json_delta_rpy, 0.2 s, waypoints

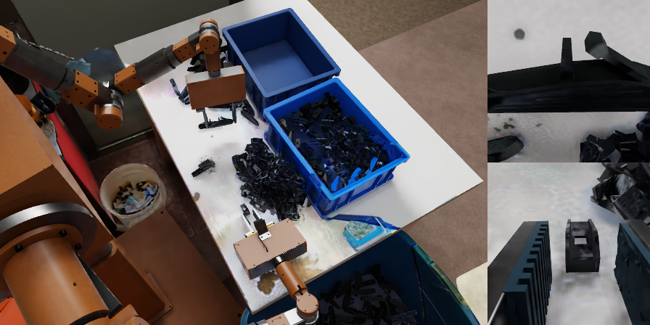R 383 -155 24, 21 92 -33, 97 -22 0, 24. L 500 129 64, -11 -22 -97, 91 -42 -1, 75. Camera 113 -465 988, 32 40 -86, 78 -63 0

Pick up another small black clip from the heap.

{"right": {"position": {"x": 0.8, "y": 9.0, "z": -3.0}, "rotation": {"roll": -0.1, "pitch": 0.0, "yaw": 0.2}, "grip": 0.26}, "left": {"position": {"x": -0.1, "y": 0.1, "z": -0.1}, "grip": 0.68}}
